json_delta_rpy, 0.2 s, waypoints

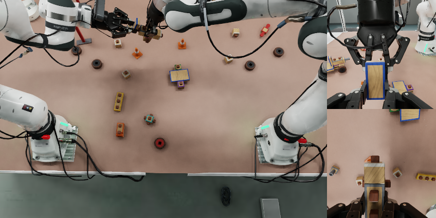R 373 82 257, -1 40 -92, -100 -3 -1, 32. L 372 133 280, 2 -93 -37, -100 -2 0, 31. Camera -264 -1 1123, 31 1 -95, 1 -100 0

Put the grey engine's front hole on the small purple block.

{"right": {"grip": 0.00}, "left": {"position": {"x": 0.2, "y": -3.7, "z": -3.1}, "rotation": {"roll": 0.0, "pitch": 0.1, "yaw": 0.0}, "grip": 0.00}}
